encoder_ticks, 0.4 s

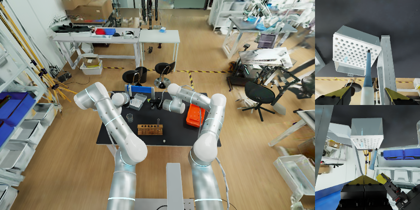R joints -89 29 -13 81 155 100 23, 870 132 176, 47 84 -26, -87 49 -1, 0. L joints 129 49 46 95 51 108 78, 895 326 190, 69 -5 -72, 6 100 -1, 45. Camera -80 48 1269, 63 -1 -77, 1 -100 2
1038,2373,1906,2966,3810,3185,2315,0,3514,2600,2569,3126,2624,3274,2933,45

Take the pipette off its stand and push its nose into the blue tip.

1038,2373,1906,2966,3810,3185,2315,0,3459,2584,2566,3084,2583,3248,2985,45
